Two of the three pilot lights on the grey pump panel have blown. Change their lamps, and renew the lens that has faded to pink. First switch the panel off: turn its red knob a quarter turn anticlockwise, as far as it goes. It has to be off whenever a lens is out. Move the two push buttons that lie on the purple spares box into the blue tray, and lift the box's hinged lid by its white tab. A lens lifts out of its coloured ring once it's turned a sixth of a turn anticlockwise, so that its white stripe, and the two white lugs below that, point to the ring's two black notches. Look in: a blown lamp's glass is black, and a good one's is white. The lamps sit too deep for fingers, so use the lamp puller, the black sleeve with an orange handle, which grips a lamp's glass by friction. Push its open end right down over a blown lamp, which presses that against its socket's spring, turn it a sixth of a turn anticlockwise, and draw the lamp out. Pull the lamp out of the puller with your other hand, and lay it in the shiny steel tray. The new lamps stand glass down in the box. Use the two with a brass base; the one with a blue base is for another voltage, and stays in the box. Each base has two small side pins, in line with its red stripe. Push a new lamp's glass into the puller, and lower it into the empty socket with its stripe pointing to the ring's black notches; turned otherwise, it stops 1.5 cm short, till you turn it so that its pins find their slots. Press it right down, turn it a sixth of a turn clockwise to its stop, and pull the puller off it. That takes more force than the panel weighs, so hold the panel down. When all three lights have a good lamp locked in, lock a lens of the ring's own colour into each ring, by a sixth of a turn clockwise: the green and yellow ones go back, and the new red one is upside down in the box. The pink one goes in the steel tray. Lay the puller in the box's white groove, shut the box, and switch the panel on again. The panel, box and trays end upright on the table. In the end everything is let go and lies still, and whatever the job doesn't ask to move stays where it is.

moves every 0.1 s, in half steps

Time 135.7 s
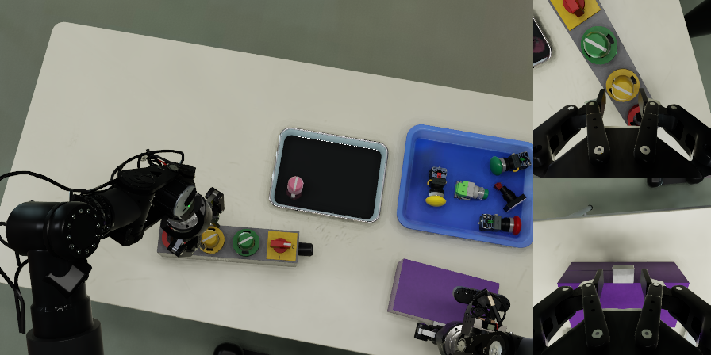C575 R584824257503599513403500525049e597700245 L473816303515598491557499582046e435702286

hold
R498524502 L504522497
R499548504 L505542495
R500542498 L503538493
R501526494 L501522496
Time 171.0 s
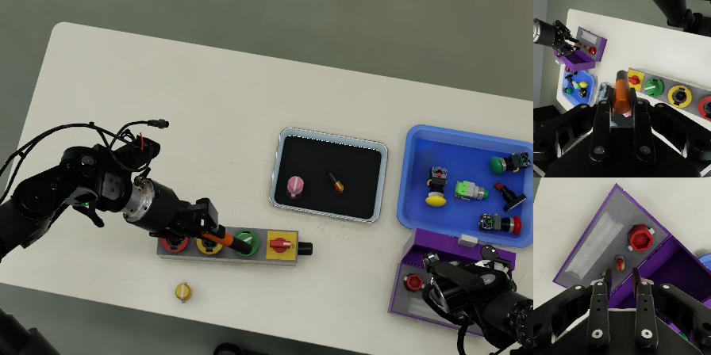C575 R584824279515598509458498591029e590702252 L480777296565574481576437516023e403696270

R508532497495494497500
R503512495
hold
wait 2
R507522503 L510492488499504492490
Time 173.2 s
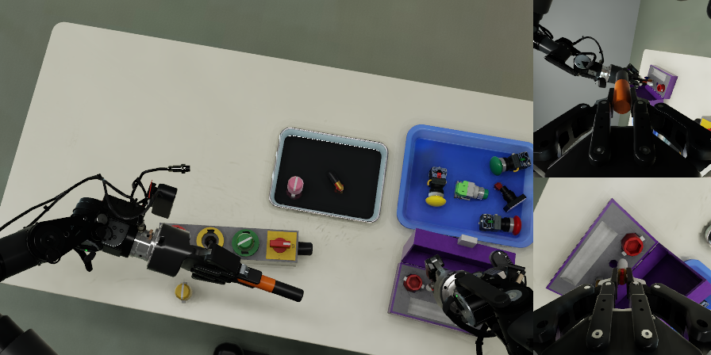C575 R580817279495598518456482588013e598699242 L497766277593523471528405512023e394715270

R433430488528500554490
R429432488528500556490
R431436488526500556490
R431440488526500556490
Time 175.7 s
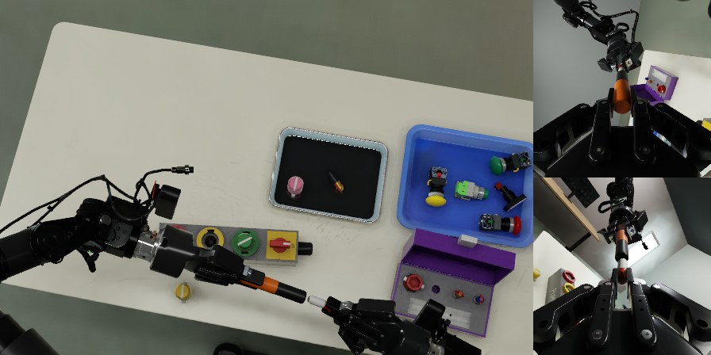C575 R524774268411487544536421549013e616740211 L499767276593523471528405511023e395716271

L510504498
L512504498
L510504498
L510504498
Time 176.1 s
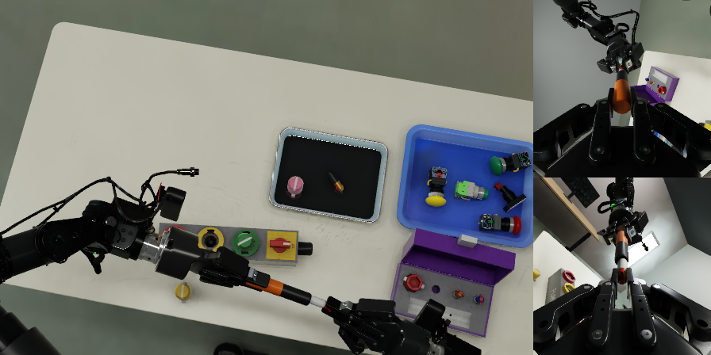C575 R524774268411487544536421549013e616740211 L501767275593523471528405511023e396716272

L512504498
L509502496
L510504498
L511504496
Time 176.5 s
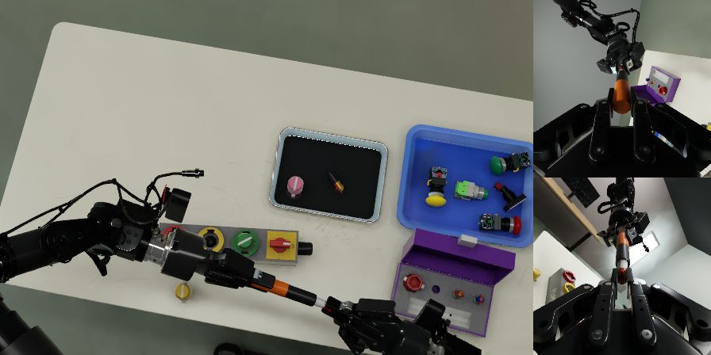C575 R524774268411487544536421549013e616740211 L503768275593523471527405511023e397717273

L509504496
L511504496
R498498498 L515504493
R498498498 L511502494
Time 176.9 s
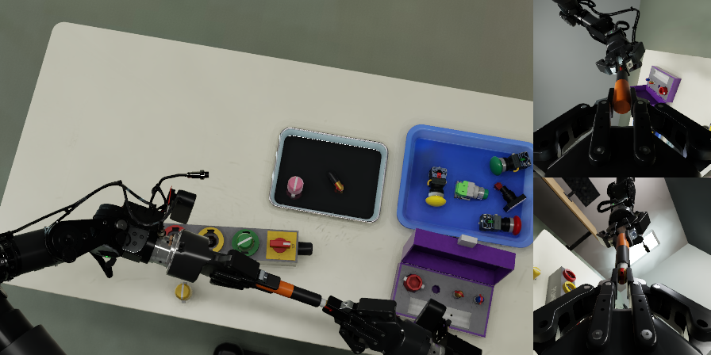C575 R525774268411487544536421549013e616740211 L505769275593523471528405511023e398717274

R497496496 L511502494
R497496496 L513502494
R497496496 L511502494
R496496499 L507502495
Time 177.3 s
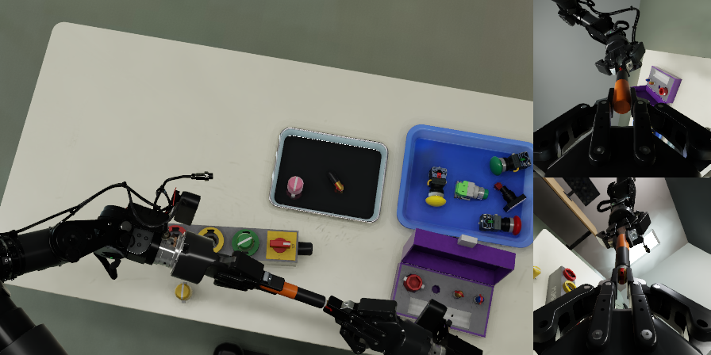C575 R525774268411487545536421549013e616740211 L506769274593524471528405511023e399717275

R495496497 L500500500
R493494497 L500500500
R493494497
R495494497
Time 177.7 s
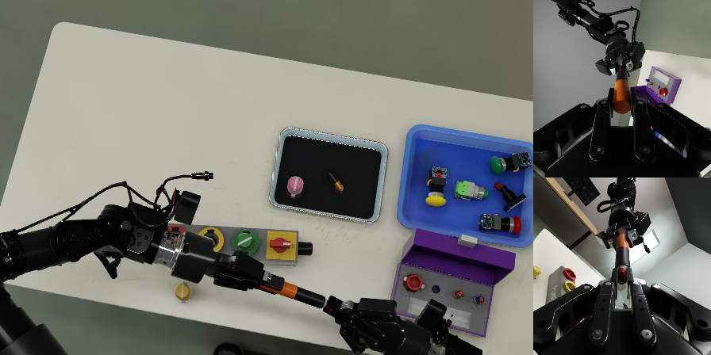C575 R525774268411488545536421549013e616740211 L506769274593523471528405512023e399718275

R495494497
R495494497500500502517
R495494497500500502517
R495496497500498502514
hold
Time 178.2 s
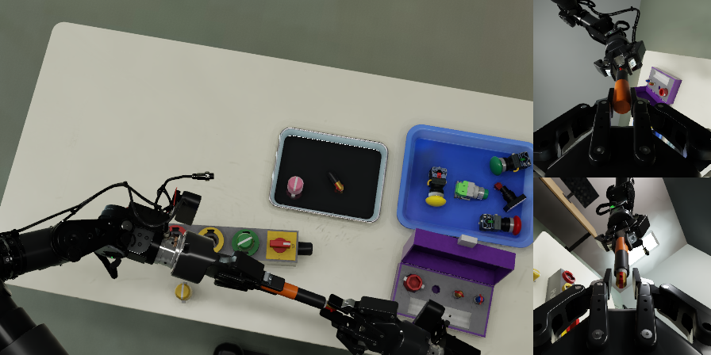C575 R524773268411486544537421549029e616740210 L506769274593523471528405512023e399717275

hold
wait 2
R523504490500504500510 L477498510503498504490
R543506480500506500510 L457494520505500507490
R547512492493522497506 L442500527516500523490
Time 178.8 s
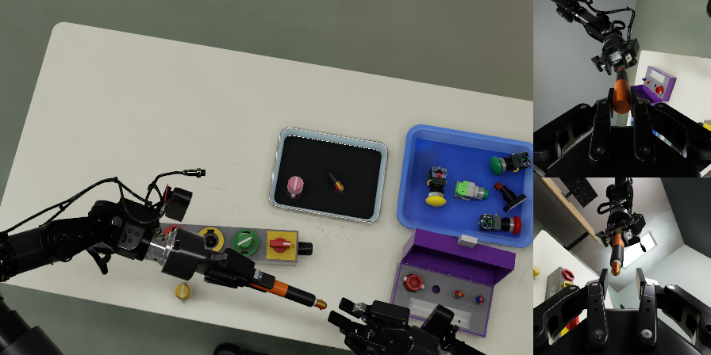C575 R529774266413486548538420547038e616740205 L501770276591530471533406508023e397715272

R538510505487534496500 L438510525525500536490
R496516525473540499500 L445522512530504543490
R462526547462544501500 L454542502534508551490
R426536552450530505500e479572494 L453548508534510553490
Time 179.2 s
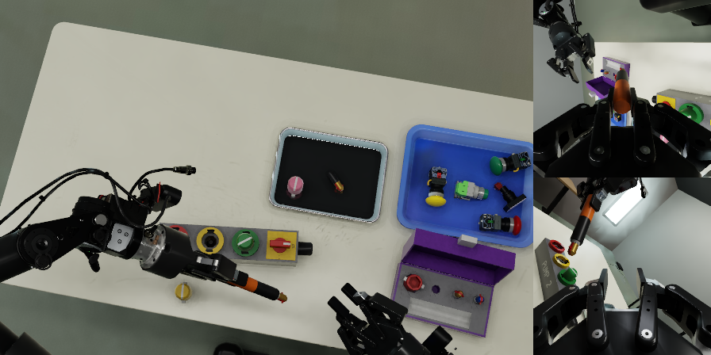C575 R529778273429499571549427548039e615740199 L490776278576560476560421491023e394706267

R406544555442518506500e466600516 L446550518532512553490
R396546557443506508500 L434544538530514554490
R388548557445496508500 L422538555528516554490
R387550561450488505500 L412530577526516554490
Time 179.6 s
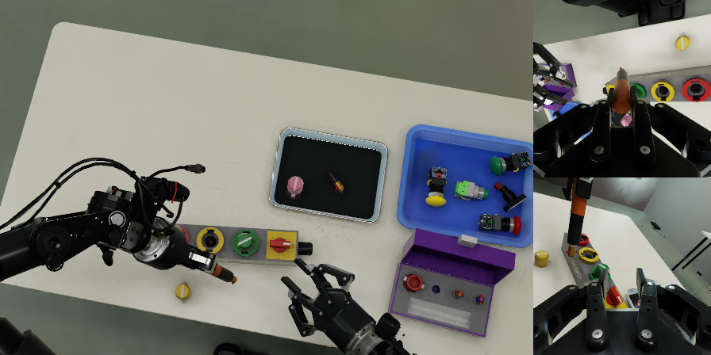C575 R508794285434535566553460574039e604762212 L473788287539591488586460468023e401698269

R383552560454484504500 L406526586524516553490
R385560561460484501500 L417534580521514547490
R382562558464482500500 L430544565516512542490e565480531
R391562552467482500500 L460546536510508531490e566482529
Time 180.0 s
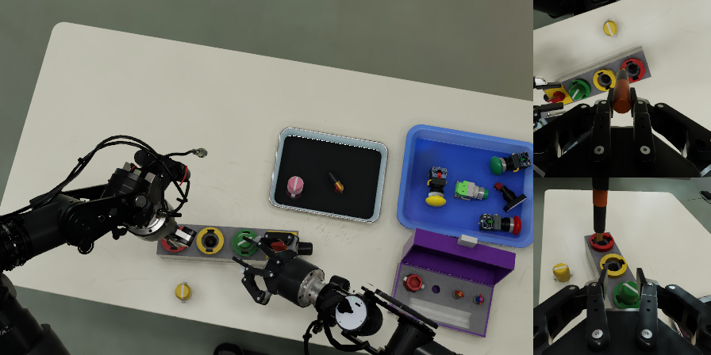C575 R485809296427552544544486589039e587771235 L457796301507600499590493457023e410694274

R401560546471484499500 L483538519508506521490
R428546531477488498500e428480576 L495522505504504509490
R451528519484490499500e449472558 L496508501
R478512514495494497500 Le520482498
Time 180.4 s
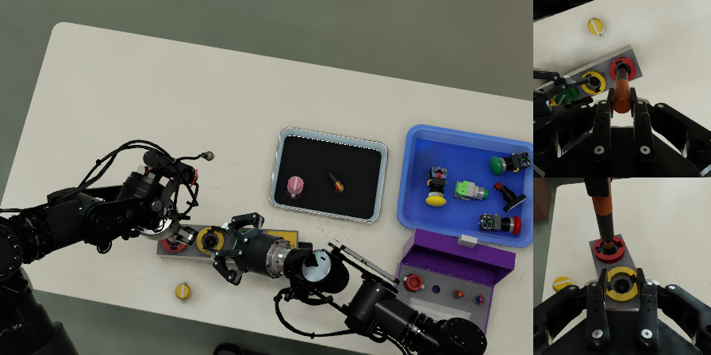C575 R472818302425559529536500593039e573769248 L456800302501600501589500455023e416694277

R493500507 Le520482498
L499498504
hold
hold
